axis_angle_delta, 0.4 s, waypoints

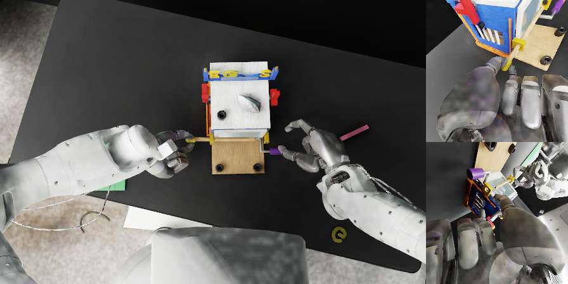R 430 -105 108, 8 72 -69, -99 14 3, 40, tips -49 -71 199, -46 -120 200, -24 -78 96, -5 -82 91, 16 -87 80. L 377 141 66, 63 -68 -37, -64 -18 -75, 11, tips -41 85 192, -41 104 193, -25 77 99, -5 79 94, 14 83 85. Camera 245 48 1012, 15 4 -99, 24 -97 0

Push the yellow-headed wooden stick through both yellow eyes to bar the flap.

right gripper: 4.2; thumb: 0.0 -0.1 0.0; index: 0.0 0.0 0.0; ring: 0.0 0.0 0.0
left position: 0.2 -0.5 0.0; rotation: 0.49 0.16 0.85 0.1; gripper: 0.0; thumb: 0.0 0.0 0.0; index: 0.0 0.0 0.0
